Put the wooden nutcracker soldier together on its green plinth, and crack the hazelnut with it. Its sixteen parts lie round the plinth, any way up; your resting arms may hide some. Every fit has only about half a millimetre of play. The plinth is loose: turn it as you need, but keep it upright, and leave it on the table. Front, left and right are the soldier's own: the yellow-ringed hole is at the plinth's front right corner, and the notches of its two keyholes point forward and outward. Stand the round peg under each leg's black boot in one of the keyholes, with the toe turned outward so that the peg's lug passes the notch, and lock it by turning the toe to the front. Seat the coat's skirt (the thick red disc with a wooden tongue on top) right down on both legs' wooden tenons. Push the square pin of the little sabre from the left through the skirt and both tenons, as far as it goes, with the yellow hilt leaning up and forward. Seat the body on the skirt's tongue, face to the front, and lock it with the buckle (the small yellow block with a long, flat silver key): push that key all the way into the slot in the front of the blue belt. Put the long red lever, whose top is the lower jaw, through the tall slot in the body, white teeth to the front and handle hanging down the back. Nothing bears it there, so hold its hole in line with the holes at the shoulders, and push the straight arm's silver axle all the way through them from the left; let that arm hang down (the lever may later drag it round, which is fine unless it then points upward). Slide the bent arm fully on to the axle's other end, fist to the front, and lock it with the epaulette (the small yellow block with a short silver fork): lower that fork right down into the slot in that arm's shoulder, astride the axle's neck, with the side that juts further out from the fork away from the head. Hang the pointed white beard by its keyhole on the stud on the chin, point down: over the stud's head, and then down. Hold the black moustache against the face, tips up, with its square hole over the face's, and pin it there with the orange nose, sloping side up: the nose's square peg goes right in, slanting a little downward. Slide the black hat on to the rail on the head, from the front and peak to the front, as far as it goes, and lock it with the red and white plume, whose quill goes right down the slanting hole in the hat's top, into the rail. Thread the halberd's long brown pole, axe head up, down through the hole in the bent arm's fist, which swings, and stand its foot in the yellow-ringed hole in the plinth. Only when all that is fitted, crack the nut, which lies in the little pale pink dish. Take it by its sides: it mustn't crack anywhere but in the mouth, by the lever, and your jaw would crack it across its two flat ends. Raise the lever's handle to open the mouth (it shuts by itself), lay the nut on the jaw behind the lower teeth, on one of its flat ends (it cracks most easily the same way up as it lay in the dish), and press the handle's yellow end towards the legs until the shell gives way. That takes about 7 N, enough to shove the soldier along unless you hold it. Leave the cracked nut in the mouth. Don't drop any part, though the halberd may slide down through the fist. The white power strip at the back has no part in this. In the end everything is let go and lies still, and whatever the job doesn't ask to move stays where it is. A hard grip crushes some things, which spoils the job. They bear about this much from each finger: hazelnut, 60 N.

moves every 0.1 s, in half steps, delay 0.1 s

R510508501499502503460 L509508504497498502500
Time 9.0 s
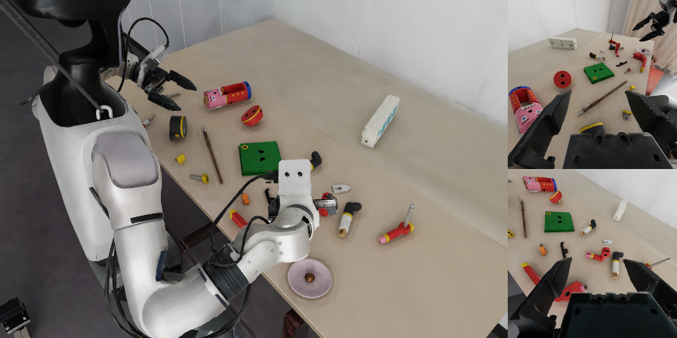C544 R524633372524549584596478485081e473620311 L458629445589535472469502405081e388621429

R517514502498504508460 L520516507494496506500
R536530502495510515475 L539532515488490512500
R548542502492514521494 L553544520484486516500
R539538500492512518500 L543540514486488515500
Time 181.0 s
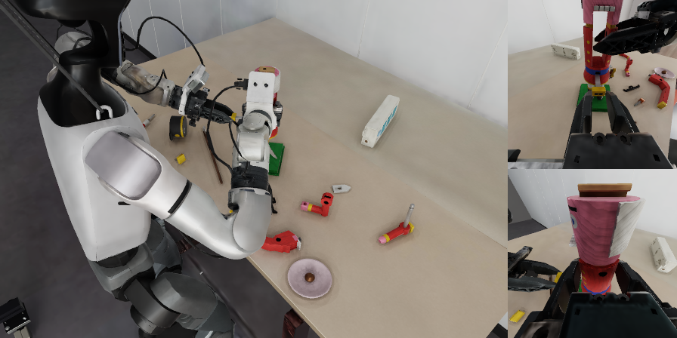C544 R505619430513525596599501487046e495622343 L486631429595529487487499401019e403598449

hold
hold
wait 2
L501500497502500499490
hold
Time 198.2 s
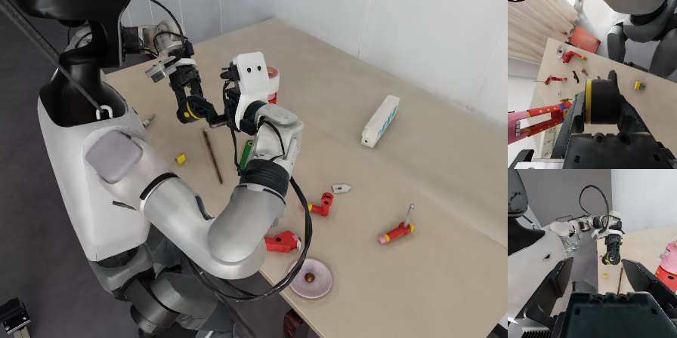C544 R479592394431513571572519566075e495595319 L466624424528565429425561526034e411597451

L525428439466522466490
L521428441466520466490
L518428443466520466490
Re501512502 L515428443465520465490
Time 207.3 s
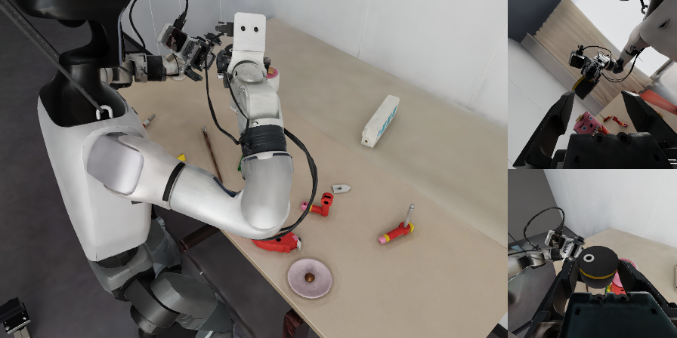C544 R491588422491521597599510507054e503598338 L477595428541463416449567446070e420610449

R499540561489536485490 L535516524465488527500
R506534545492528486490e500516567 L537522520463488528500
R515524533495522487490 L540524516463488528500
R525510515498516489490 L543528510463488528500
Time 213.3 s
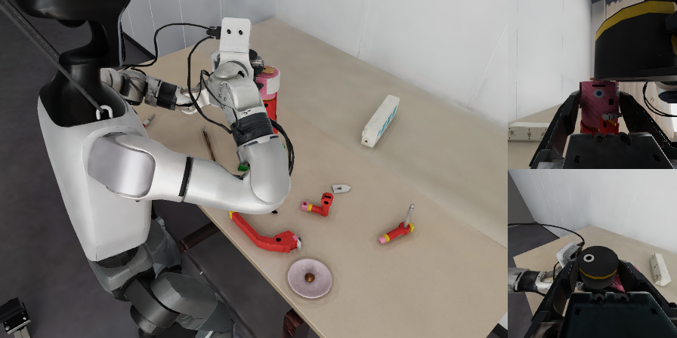C544 R494594432512523596599500487054e503605352 L506605426575451456449499414053e428618444

R502502499
hold
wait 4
R497500499499498503490
R496500500
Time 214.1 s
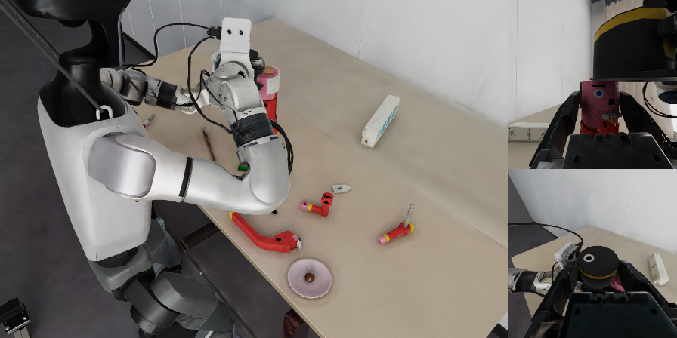C544 R495595431513523596599499487054e503605352 L506605426575451456449499414053e428618444

R496500500
hold
hold
hold
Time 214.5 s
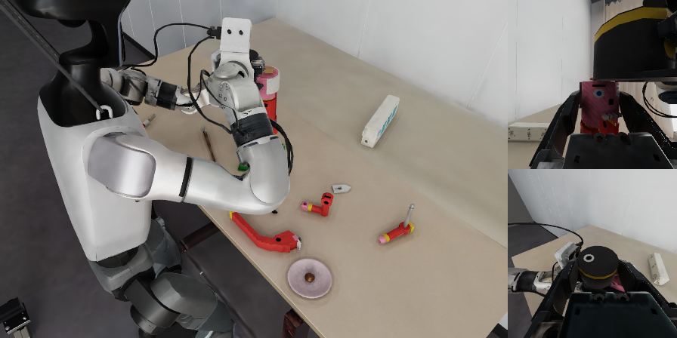C544 R494595431513524596599500487054e503605352 L506605426575451456449499414053e428618444

R500500500
R503500501
R504500500
R509500499
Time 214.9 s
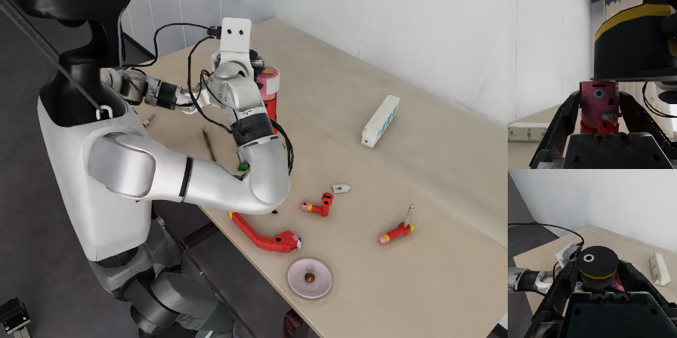C544 R494595431512524596599500488054e503605352 L506605426575451456449499414053e428618444

R511500498
R512502497498504501490
R514500496
R516502495
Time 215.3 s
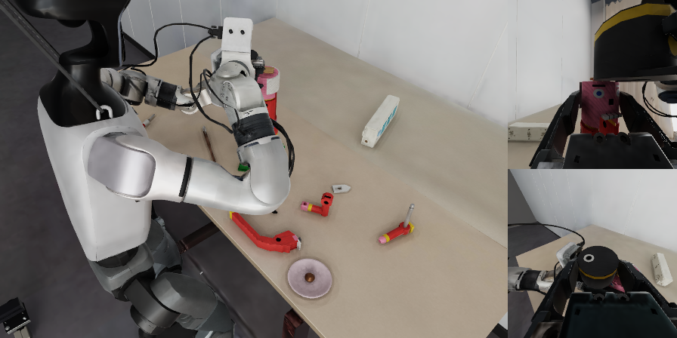C544 R494594431511524596599501489054e503605352 L506605426575451456449499414053e428618444

R516500495e497510499
R512500497e497510502
R512502500
R514502501
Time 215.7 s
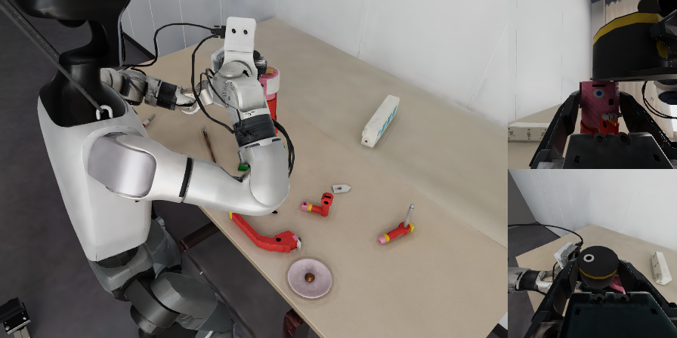C544 R495594431511525596599502488054e503606352 L506605426575451456449499414053e428618444

R513502499
R514502496
R519502496
R521502497
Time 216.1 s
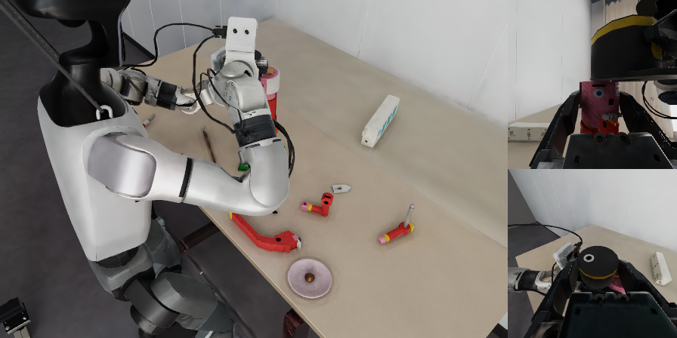C544 R496594431510525596599502489054e503606352 L506605426575451456449499414053e428618444

R526502497
R527502496
R527502496501506497490
R523502496
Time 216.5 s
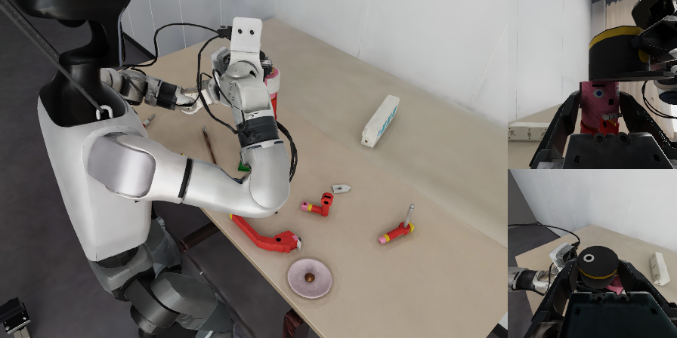C544 R498594431510525596599502489054e503605351 L506605426575451457449499414053e428618444

R523502496
R523502496
R523502496
R526502497
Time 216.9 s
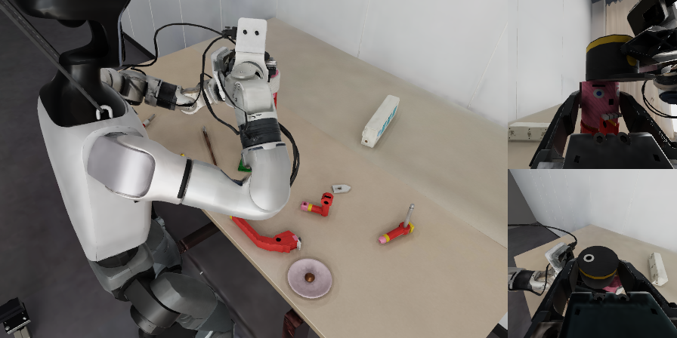C544 R500594430510524597599502490054e503605349 L506605426575451457449499414053e428618444

R523502496
R526502497
R526502497
R526502497499506498490
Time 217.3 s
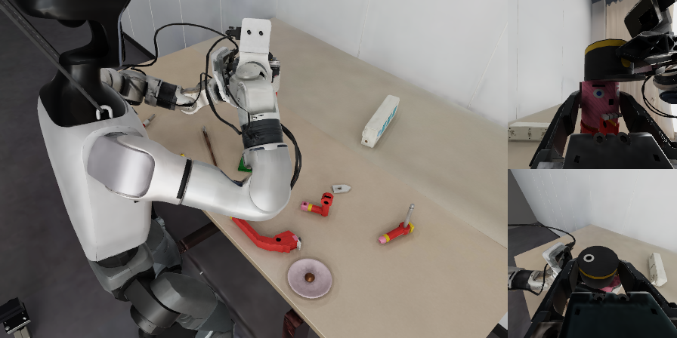C544 R501594430509524597600502490054e503605349 L506605426576451457450498414053e428618444

R527502496499508498490
R531502494499510498490
R531502494500510496490
R531502494500510496490
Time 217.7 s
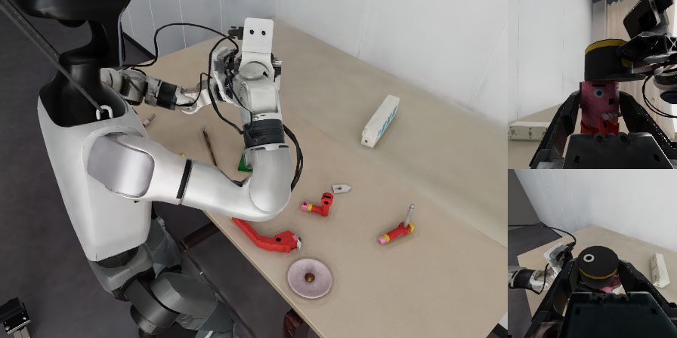C544 R502594431507524597600504492054e503605349 L506605427576451457450498413053e428618444

R529502495500512496490
R528502493498512497490
R528502493498512497490
R528504493498512497490e498506501
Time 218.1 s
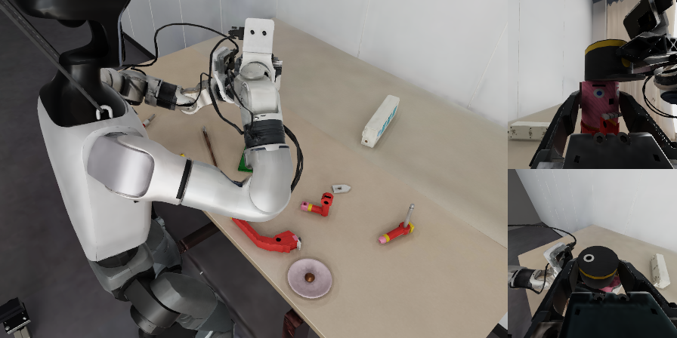C544 R502594431506524597600503493054e503605349 L506605427576451458450498413053e428618444

R528502493498512497490e498506501
R529502495500512496490
R529502495500512496490
R529502495500512496490
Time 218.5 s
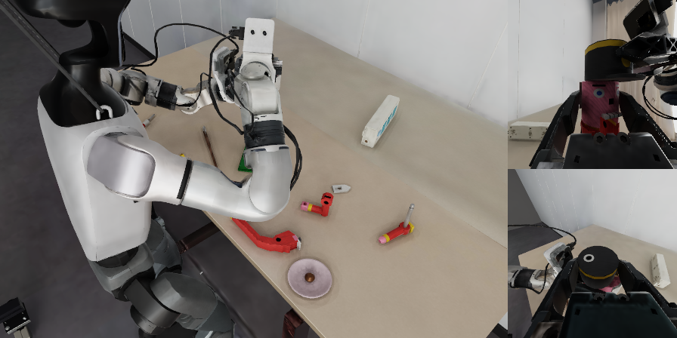C544 R502594430506524597600504493054e503606349 L506605427576451458450498413053e428618444

R528504493498514497490
R528502493498514497490
R528502493498512497515 L498500497
R528502493500512496515
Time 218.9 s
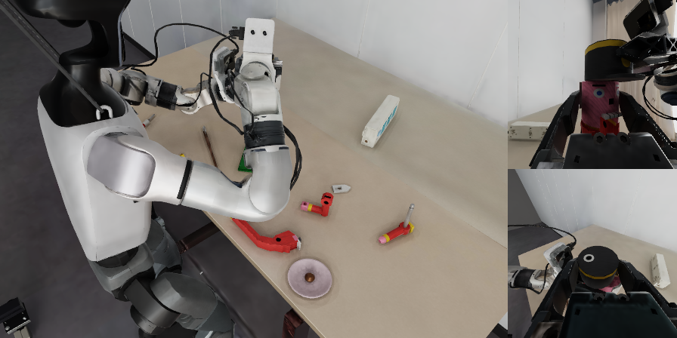C544 R502594430507524597600503492056e503606349 L506605426576451457450498414053e428618444

R523502496500510496511
hold
R497494502
R496496500
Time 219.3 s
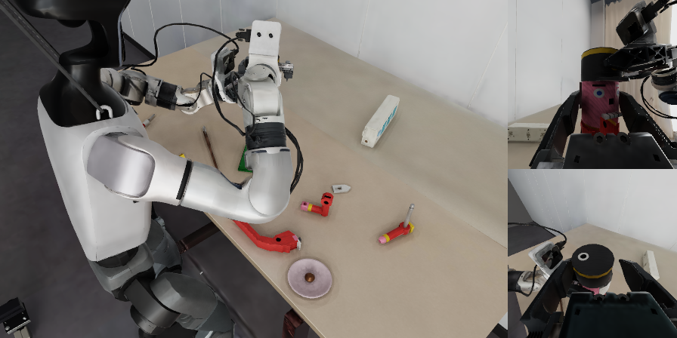C544 R507595429513525596599502486068e503606348 L506605426575451456449499414053e428618444

R496496500
R495494491
R497494483
R494494469
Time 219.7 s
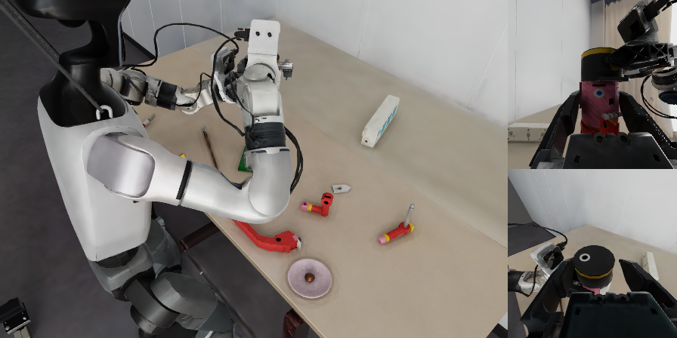C544 R506594428513524596599500486068e503606347 L506605426575451456449499414053e428618444

R491496464
R491494464
R490496471
R492498479
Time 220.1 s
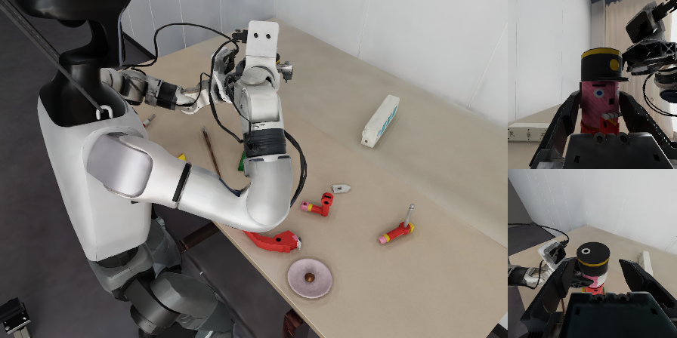C544 R506593423514524596599500486068e503605343 L506605426575451456449499414053e428618444

R494500482
R496502481
R496504481
R496502481
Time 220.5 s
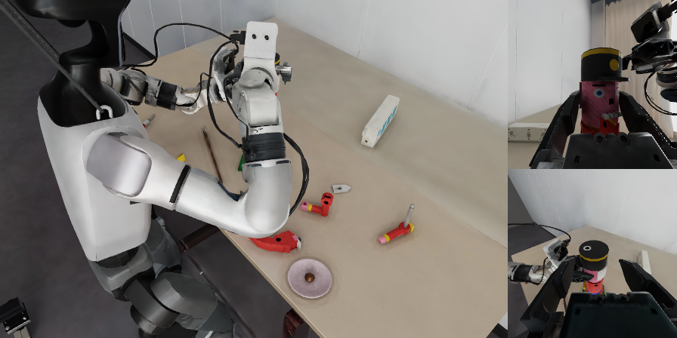C544 R505592420513523596599500486068e503605340 L506605426575451456449499414053e428618444

R495502484
R498504489e497508499
R500506496e499508505
R501506497
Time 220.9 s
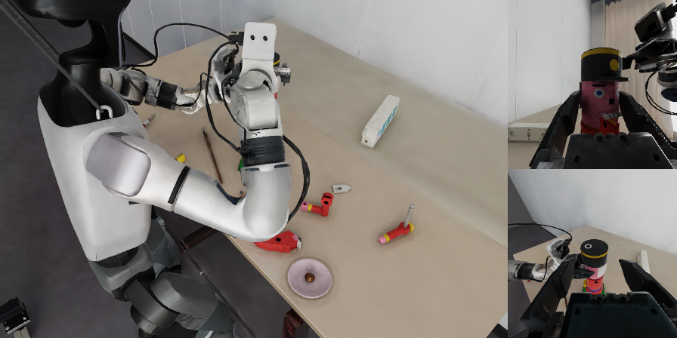C544 R504591418513523597599500487068e503605339 L506605426575451456449499414053e428618444

R503508498
R503508498
R500508500
R500506500
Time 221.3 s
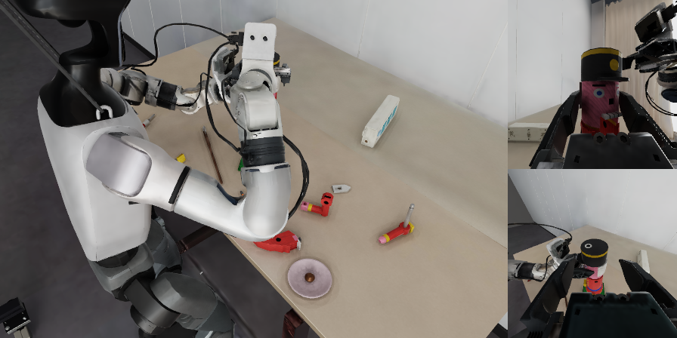C544 R504591418513524596599500487068e502605339 L506605426575451456449499414053e428618444

hold
hold
hold
hold
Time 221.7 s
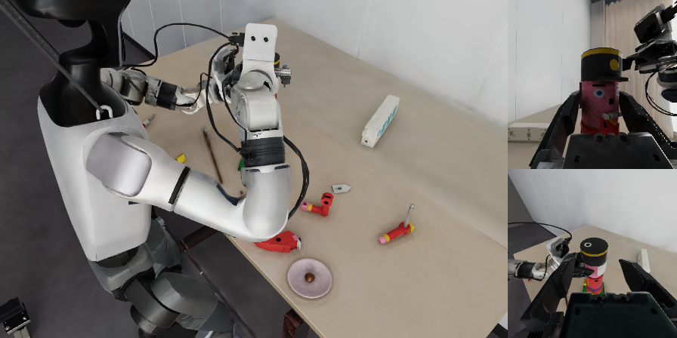C544 R504592418513524596599501487068e503606340 L506605426575451456449499414053e428618444

R500502512
R500504523501496502500
R503506540502494499500
R507506544
R507504535
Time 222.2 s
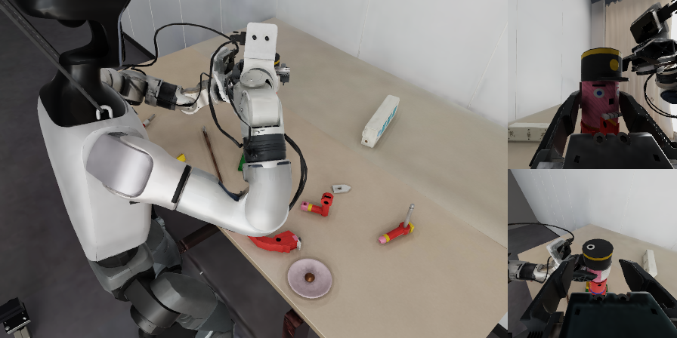C544 R504593422509524597599503490068e503606343 L506605426575451456449499414053e428618444

R509504527501500497500
R510502524
R510498524
R505496516
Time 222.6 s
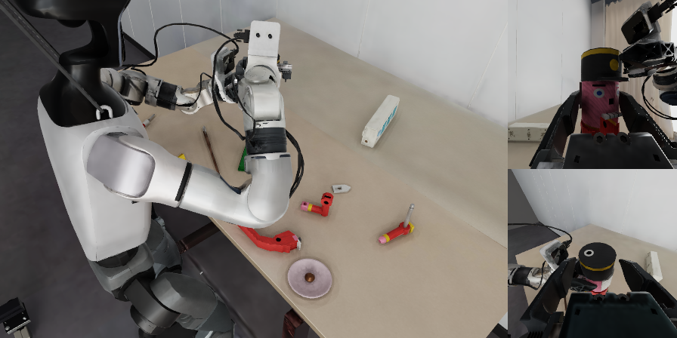C544 R505594427508524597600503491068e503607347 L506605426575451456449499414053e428618444

R506496510
R509496508
R513494506
R514492504
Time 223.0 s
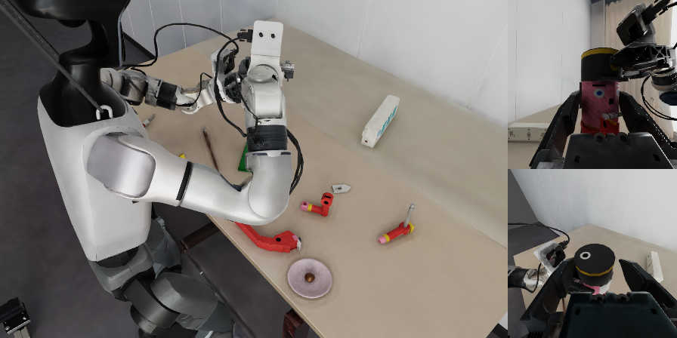C544 R506595429508525597599504490068e503607348 L506605426575451456449499414053e428618444

R513490502
R513490499
R512490500
R509490499501502495500
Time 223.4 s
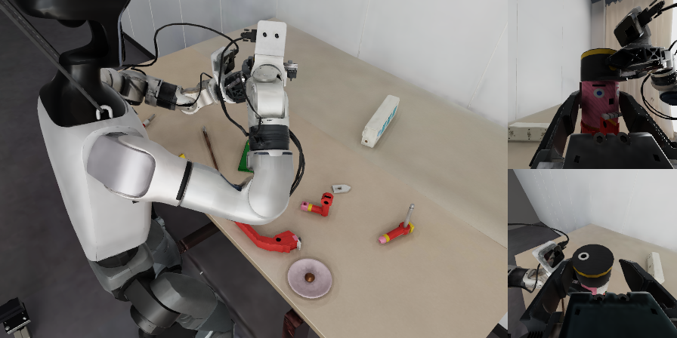C544 R507595429506525597600504492068e503606348 L506605426575451456449499414053e428618444

R509490499501504495500
R509492499501504495500
R509492499502504496500
R509492499502504496500
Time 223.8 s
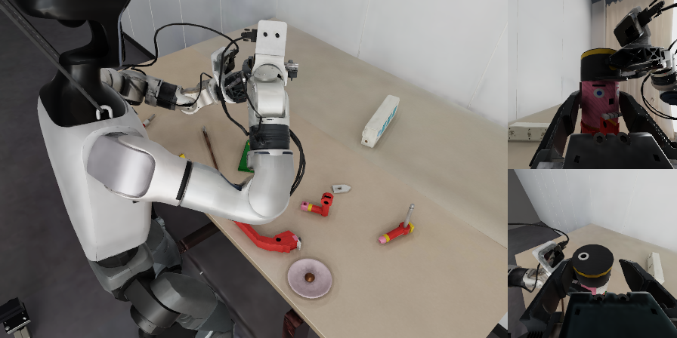C544 R507595429506525597600504493068e503606348 L506605426575451457450499414053e428618444

R506492499
R506492499
R506494499
R506494499
R506494499
R504496500
R504496500
R504496500
R504496500
R497496499
R491496501
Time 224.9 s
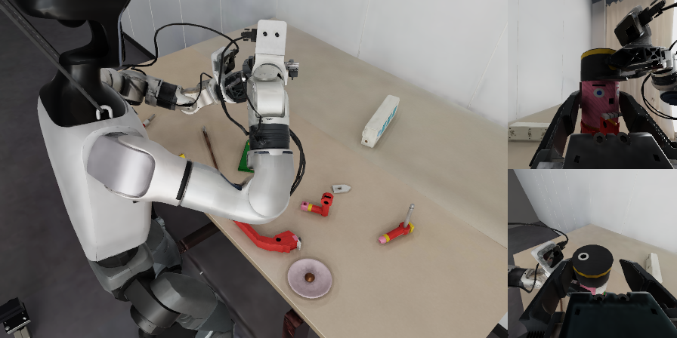C544 R508595429507525597600502492069e503606348 L506605426576451457450498414053e428618444

R485494495
R477494488
R476492475
R475500468498494504500
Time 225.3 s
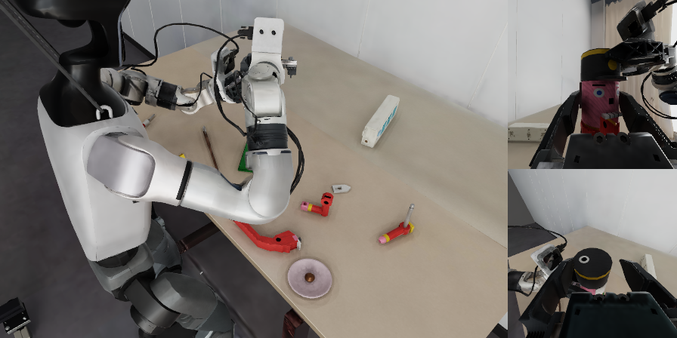C544 R507592427512522597599500487069e503606347 L506605426575451456449499414053e428618444

R477504469498492504500
R476504475498490504500
R479506484496490505500
R477508488496490505500
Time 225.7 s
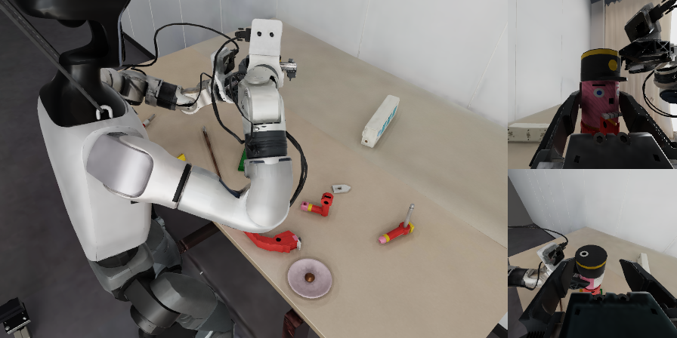C544 R507591422513521597599499486069e503606343 L506605426575450456449499414053e428618444

R477510488496490505500
R476508486496490505500
R476510486497490506500
R476510486497490506500
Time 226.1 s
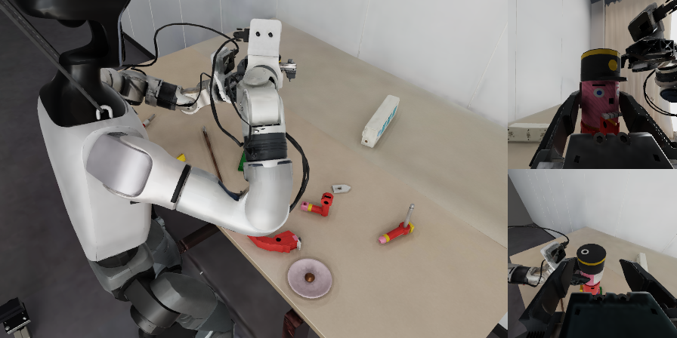C544 R507590420513522597599499487069e503605341 L506605426575450456449499414053e428618444

R479512492497490506500
R479510496496490505500
R479514500494490506500
R479514500494490506500
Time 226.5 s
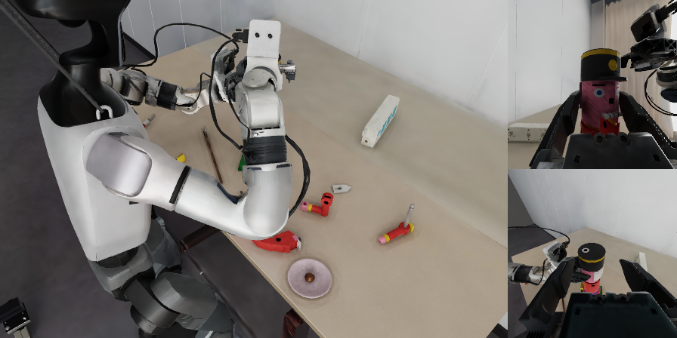C544 R506590419513521597599500487069e503605340 L506605426575450456449499414053e428618444

R480514502496490505500
R482514501496490505500
R485512502498492504500
R489508502
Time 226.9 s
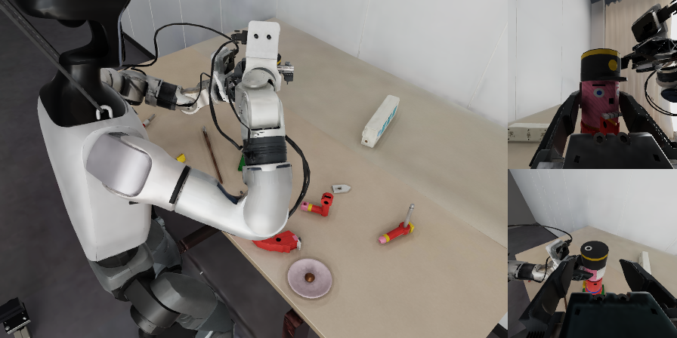C544 R505591419510523597599501489069e503605340 L506605426575450456449499414053e428618444

R494504501
R496502500
R498502501
hold
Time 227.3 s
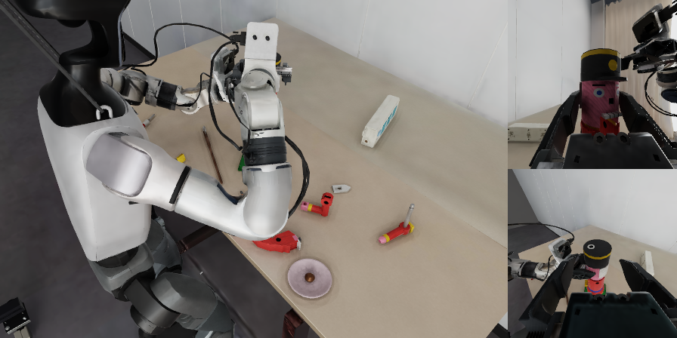C544 R504591419509523597600502491069e503606340 L506605426575450456449499414053e428618444

hold
hold
hold
L500500500498500501515
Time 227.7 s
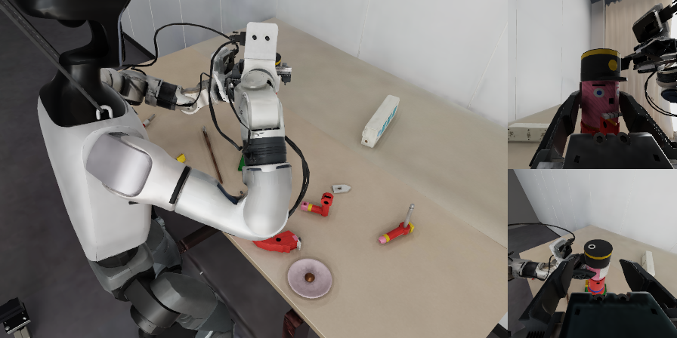C544 R504591419508523597600502491069e503606340 L506605426575450456449499414053e428618444

L500500500498500501515
L500502500500500500511
hold
hold
